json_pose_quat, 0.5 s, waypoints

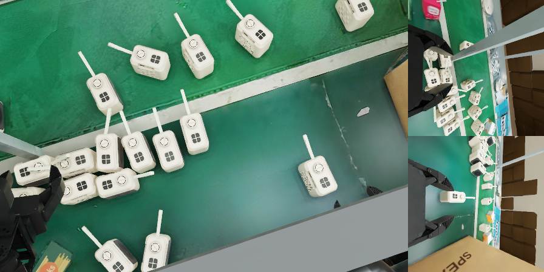R 146 -251 136, 87 0 -50, 0 -100 1, 71. L 444 329 242, 71 -18 -68, -27 -96 -3, 78. Camera 244 53 1150, 14 -6 -99, -40 -92 0
{"right": {"position": [0.146, -0.251, 0.136], "rotation": [0.003, 0.865, 0.001, 0.501], "gripper": 0.071}, "left": {"position": [0.444, 0.329, 0.242], "rotation": [0.043, 0.908, -0.132, 0.395], "gripper": 0.078}}

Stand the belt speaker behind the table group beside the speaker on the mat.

{"left": {"position": [0.389, 0.285, 0.262], "rotation": [0.036, 0.955, -0.139, 0.260], "gripper": 0.077}}
